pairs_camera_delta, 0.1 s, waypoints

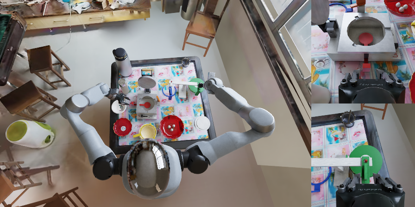R 379 -145 1251, 3 -9 100, 100 10 -2, 32. L -235 -11 1351, 56 31 77, -4 94 -34, 44. Camera 1361, 0 -34 -94

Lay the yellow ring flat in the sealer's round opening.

R: position x=+0 y=+1 z=+0 rotation rx=+0.2 ry=-0.1 rz=+0.0 grip=+1 | L: position x=-1 y=-2 z=+0 rotation rx=+0.5 ry=+0.0 rz=-0.5 grip=+1
